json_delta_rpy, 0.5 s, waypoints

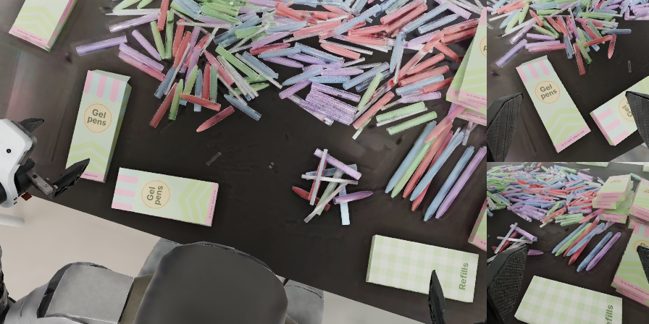R 163 -281 170, 88 37 -29, 38 -92 -2, 82. L 163 275 160, 73 -33 -59, -36 -93 6, 82. Camera 92 -3 951, 15 5 -99, 32 -95 0

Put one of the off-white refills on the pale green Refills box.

{"right": {"position": {"x": 23.5, "y": 21.1, "z": -4.0}, "rotation": {"roll": -1.8, "pitch": -2.5, "yaw": 7.1}}}
